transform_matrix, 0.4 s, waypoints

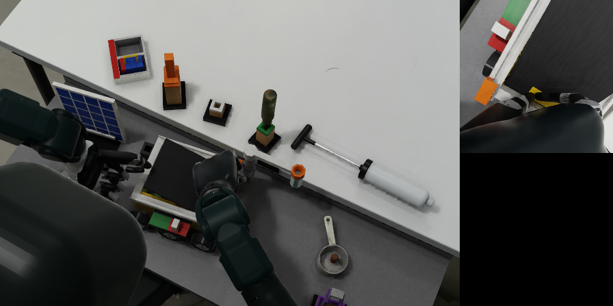R 423 43 28, -7 13 -99, 75 66 3, 0, tips -25 105 163, -33 132 192, -35 84 132, -58 91 125, -76 101 110. L 395 168 82, 67 -61 -43, -13 47 -87, 25, tips 35 83 176, 43 146 193, 45 88 133, 67 94 123, 84 103 107. Camera 14 -225 1214, 38 21 -90, 49 -87 0
right matrix: -0.655 0.752 -0.074 0.423 0.741 0.659 0.128 0.043 0.145 0.029 -0.989 0.028; gripper: 0.000; thumb: -0.025 0.105 0.163; index: -0.033 0.132 0.192; middle: -0.035 0.084 0.132; ring: -0.058 0.091 0.125; little: -0.076 0.101 0.110
left matrix: -0.730 -0.133 0.670 0.395 -0.643 0.467 -0.607 0.168 -0.232 -0.874 -0.427 0.082; gripper: 0.025; thumb: 0.035 0.083 0.176; index: 0.043 0.146 0.193; middle: 0.045 0.088 0.133; ring: 0.067 0.094 0.123; little: 0.084 0.103 0.107

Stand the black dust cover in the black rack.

right matrix: -0.654 0.752 -0.081 0.421 0.741 0.659 0.129 0.042 0.151 0.025 -0.988 0.026; thumb: -0.024 0.106 0.163
left matrix: -0.731 -0.130 0.670 0.406 -0.642 0.465 -0.610 0.158 -0.232 -0.876 -0.423 0.075; gripper: 0.031; thumb: 0.035 0.084 0.176
